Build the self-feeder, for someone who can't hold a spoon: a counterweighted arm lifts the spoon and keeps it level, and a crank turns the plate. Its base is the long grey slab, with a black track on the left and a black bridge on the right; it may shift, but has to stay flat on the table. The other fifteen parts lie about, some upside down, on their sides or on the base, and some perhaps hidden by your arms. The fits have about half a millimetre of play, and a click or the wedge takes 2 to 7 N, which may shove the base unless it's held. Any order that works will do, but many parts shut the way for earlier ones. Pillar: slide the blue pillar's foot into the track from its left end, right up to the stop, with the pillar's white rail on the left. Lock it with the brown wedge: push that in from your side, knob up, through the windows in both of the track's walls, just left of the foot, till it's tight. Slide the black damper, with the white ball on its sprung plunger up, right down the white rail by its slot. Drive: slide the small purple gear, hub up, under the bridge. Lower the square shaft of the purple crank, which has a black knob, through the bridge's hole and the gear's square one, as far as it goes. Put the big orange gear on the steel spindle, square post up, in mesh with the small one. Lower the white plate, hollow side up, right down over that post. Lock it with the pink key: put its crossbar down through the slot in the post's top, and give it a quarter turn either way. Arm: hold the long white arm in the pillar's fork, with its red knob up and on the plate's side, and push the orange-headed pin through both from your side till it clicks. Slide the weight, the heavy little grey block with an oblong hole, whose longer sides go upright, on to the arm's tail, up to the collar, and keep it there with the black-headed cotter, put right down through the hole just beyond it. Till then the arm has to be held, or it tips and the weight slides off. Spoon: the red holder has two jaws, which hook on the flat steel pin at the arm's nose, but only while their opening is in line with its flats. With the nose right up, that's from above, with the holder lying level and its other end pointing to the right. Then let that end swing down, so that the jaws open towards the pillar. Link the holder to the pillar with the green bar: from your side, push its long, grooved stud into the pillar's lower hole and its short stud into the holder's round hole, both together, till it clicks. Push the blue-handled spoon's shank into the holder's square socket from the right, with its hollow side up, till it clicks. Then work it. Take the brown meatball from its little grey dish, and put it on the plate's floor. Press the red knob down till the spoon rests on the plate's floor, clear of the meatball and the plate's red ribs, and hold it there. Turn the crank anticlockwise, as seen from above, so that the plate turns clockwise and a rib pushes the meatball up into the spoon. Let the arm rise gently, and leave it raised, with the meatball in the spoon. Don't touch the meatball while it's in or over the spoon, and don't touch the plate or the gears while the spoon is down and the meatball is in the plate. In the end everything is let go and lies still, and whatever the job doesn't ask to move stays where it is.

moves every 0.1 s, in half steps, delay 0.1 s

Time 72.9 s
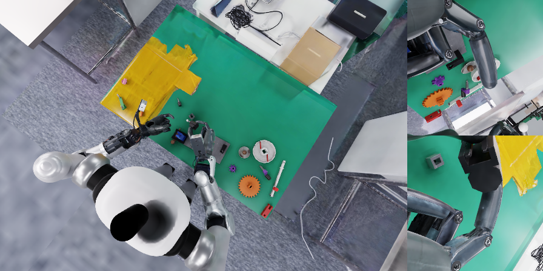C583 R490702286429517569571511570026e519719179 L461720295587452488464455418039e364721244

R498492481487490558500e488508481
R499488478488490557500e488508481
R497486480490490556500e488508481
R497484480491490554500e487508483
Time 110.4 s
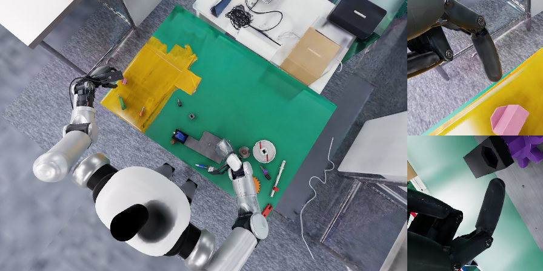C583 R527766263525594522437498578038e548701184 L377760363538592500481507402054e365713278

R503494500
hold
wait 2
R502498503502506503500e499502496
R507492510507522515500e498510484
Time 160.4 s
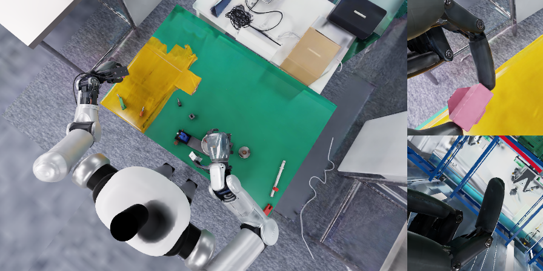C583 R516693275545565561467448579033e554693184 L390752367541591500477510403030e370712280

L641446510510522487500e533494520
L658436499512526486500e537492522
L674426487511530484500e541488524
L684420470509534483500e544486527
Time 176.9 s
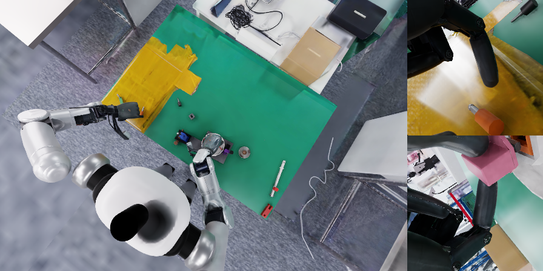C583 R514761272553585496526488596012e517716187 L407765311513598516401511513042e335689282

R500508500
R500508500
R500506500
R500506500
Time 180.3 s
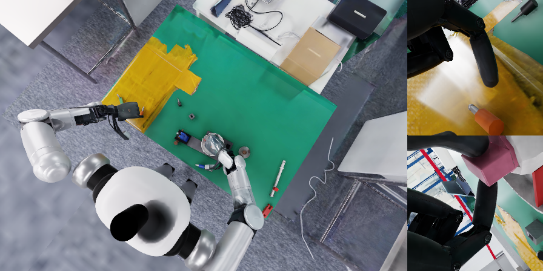C583 R514764272517585551415487551012e543700192 L407765311513598516401511513042e335689282

R502500503502466499500
R502500503502466499500
R502500503499480498500
hold
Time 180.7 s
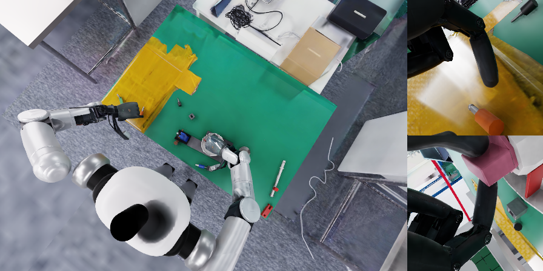C583 R514764273505584554405487530012e539697199 L407765311513598516401511513042e335689282

hold
hold
hold
R503500500500500500526
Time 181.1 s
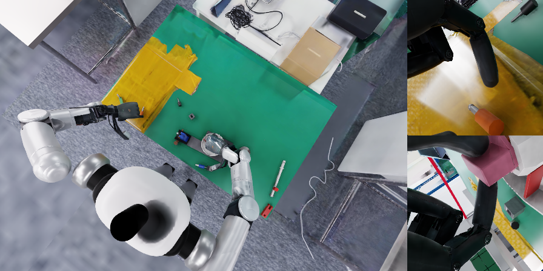C583 R514764273505585553405487528012e538697200 L407765311513598516401511513042e335689282

R502500499500500500526
R502500499500500500516
hold
hold
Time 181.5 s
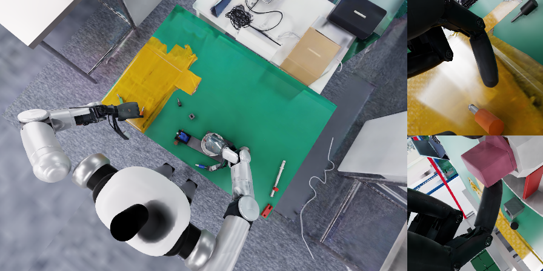C583 R515764273505585553405488528029e539697200 L407765311513598516401511513042e335689282

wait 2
R500488497
R498476494
R501476494
R501476494500502500514
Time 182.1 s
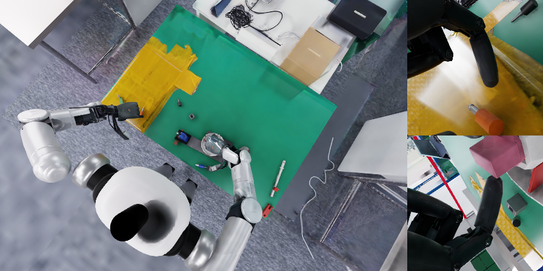C583 R514761272505585553405488528030e541696198 L407765311513598516401511513042e335689282

R500474493500502500514
R501476494501500502508
R503488498
R502496499
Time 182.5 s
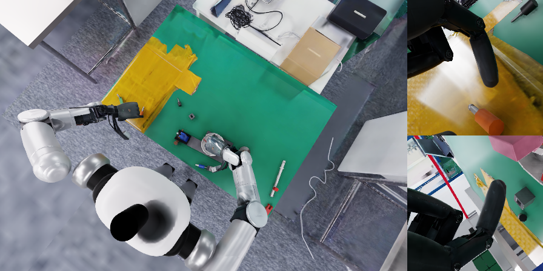C583 R514757271505585553405487529040e545695196 L407765311513598516401511513042e335689282

hold
hold
hold
R496492505502508506500e501506492
R491470517505532526500e505518471
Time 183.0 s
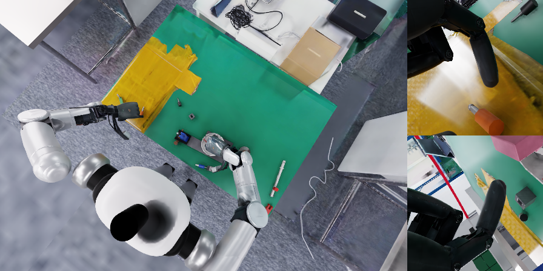C583 R514756271505584553405486530040e546695194 L407765311513598516401511513042e335689282

R498448524508556547500e510532447
R523436523509568551500e510538431
R544440514506564544500e509534433
R538460504502542529500e505522451
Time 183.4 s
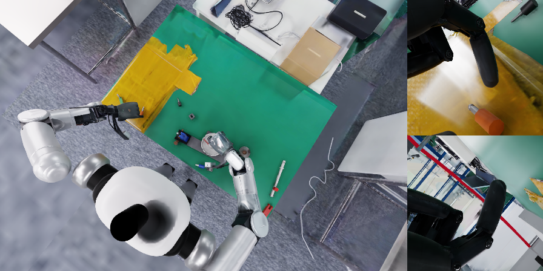C583 R517745276502582557432459561040e547700186 L407765311513598516401511513042e335689282

R518486497500518513500e501510479
R503500498
hold
hold
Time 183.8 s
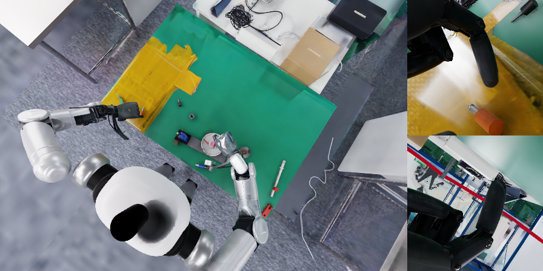C583 R520742276502582557444453569040e548702180 L407765311513598516401511513042e335689282

hold
R506500501501504502500e499502496
R521500501501518512500e496510485
R547502499501536522500e492520470
R575510490499552528500e487528454
R603518476497564535500e483532442
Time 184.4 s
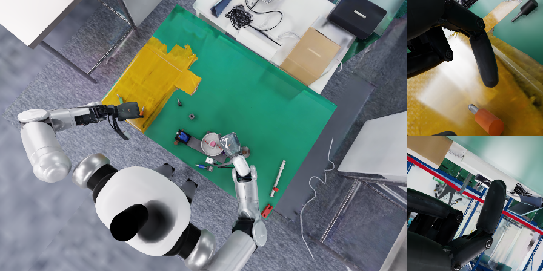C583 R527742277503582557463448577040e547705176 L407765311513598516401511513042e335689282

R630532456496576538500e480532432
R649546428492584536500e478530421
R660560397487586535500e475526415
R661566369486588534500e474520414
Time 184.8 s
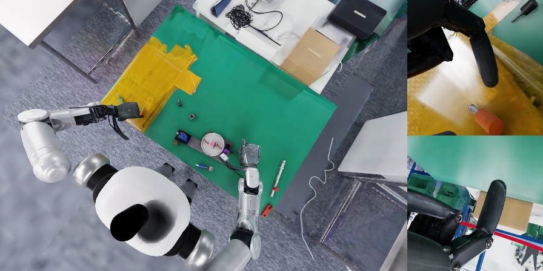C583 R555748267512586550524448582040e543711163 L407765311513598516401511513042e335689282

R652568346484586528500e474514417
R633566335481578522500e475508421
R611556336482568519500e479502430
R586542353484556515500e482498441
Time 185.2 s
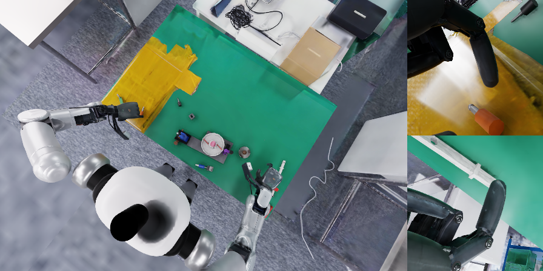C583 R585760236519593531575466557040e538714147 L407765311513598516401511513042e335689282

R560528384487540510500e486496455
R531516428494524505500e491498472
R511506471498510501500e496498488
R501500494
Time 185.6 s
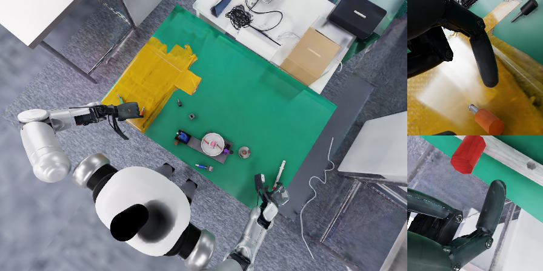C583 R595766217519596519589475538041e536713139 L407765311513598516401511513042e335689282

hold
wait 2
R508506494
R515512486
R511510489
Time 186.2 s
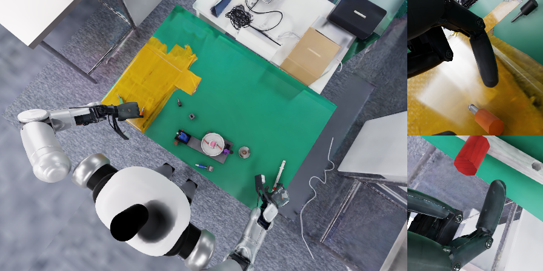C583 R596767215519596519589475537041e536713139 L407765311513598516401511513042e335689282

R513508490
R515512486
R511508489
R511508489500500500489
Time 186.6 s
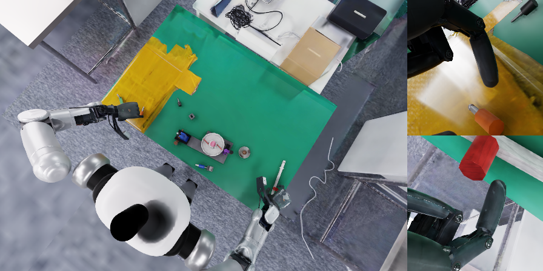C583 R599769213519596519589475537041e536713139 L407765311513598516401511513042e335689282

R516512488500498500489
R513508490499500498495
R506504498499500498489
R501504502500500500489
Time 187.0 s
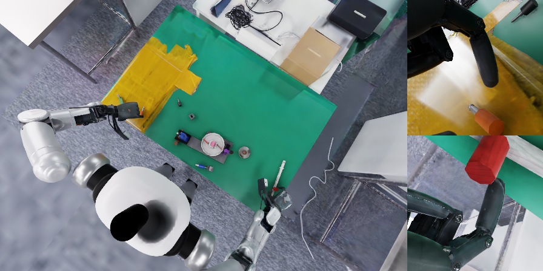C583 R601771211520596518589475538031e537712140 L407765311513598516401511513042e335689282

R500502503500500500485
R498500504500500500490
R498500504500498500494
R498500504500498500495
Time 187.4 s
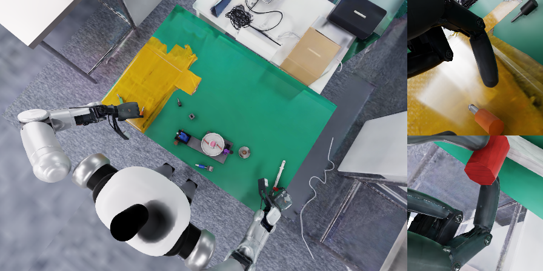C583 R601771211520596518589475537019e537713140 L407765311513598516401511513042e335689282

R498500501500500500495
R500488500500500500504
R498476501
R502470499
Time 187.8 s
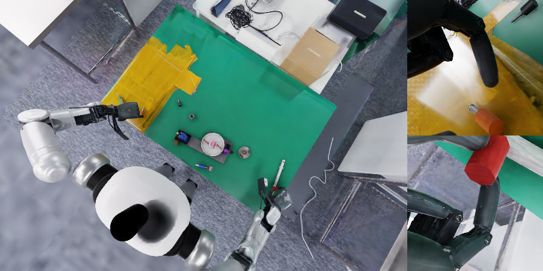C583 R601769211519596519589475538019e537712139 L407765311513598516401511513042e335689282

R503470498
R503470498
R502470499
R500470497
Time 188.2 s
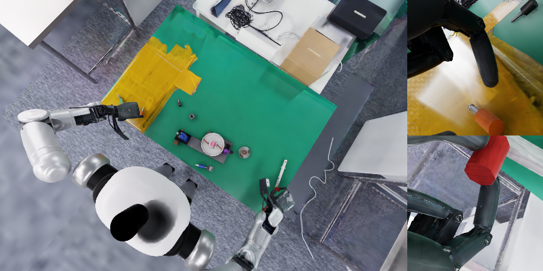C583 R601763211520596519589475538019e538711136 L407765311513598516401511513042e335689282

R500470497
R500470497
R502470499
R502470499
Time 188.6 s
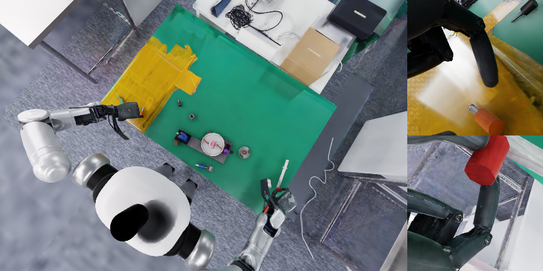C583 R601758211519596519589475538019e539709134 L407765311513598516401511513042e335689282

R502470499
R502470499
R503468498
R502468499e494502495
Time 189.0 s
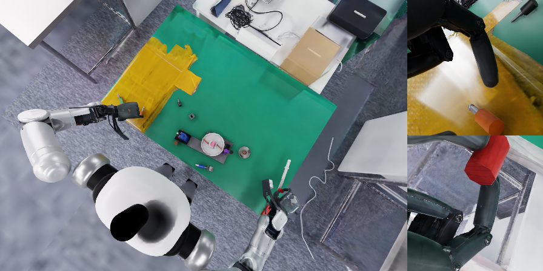C583 R601752211519596519589475538019e540708132 L407765311513598516401511513042e335689282

R500470497e490504497
R497470500
R500482500
R502494499
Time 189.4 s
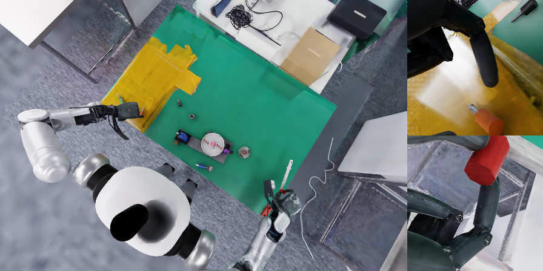C583 R601746211520596519589475538019e539708131 L407765311513598516401511513042e335689282

hold
hold
R493502508500496500500e500502503
R469508539502488503500e499508516
R434514578504474505500e498516534
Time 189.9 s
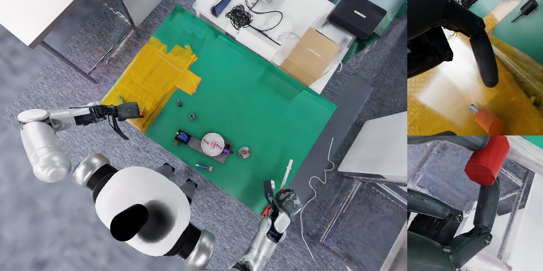C583 R599746213519596519588475540019e539708132 L407765311513598516401511513042e335689282

R398512616508460507500e496522551
R366504643510450507500e496524566
R335492659512440503500e495524579
R309476665513432500500e497520591
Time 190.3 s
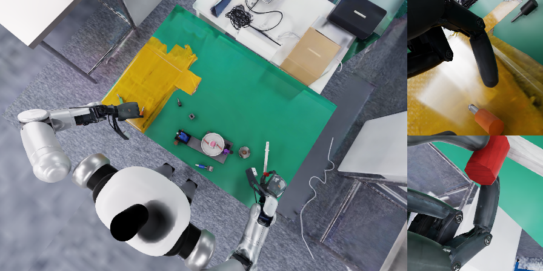C583 R577748236508596528574475563019e539712142 L407765311513598516401511513042e335689282

R288460658514426499500e495514599
R276446639515422493500e496506604
R274442613516422488500e495498602
R284440583516424485500e493490599
